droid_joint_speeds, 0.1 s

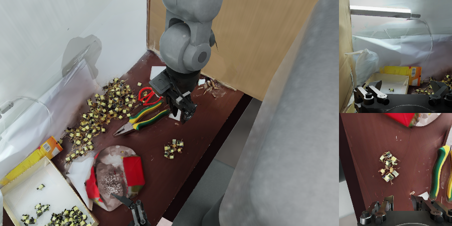R joints 56 75 -130 127 114 -19 14, 259 -134 108, -2 3 -100, 94 -35 -3, 34. L joints 124 -69 -30 -135 -7 -1 -8, 292 191 218, 94 -15 -31, -16 -99 -2, 89. Camera 122 195 842, 21 -40 -89, -89 -46 0

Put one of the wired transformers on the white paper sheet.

[-0.27, -0.04, 0.04, -0.02, -0.05, 0.04, 0.24, 0.64, 0.00, 0.00, 0.00, 0.00, 0.00, 0.00, 0.00, 0.00]
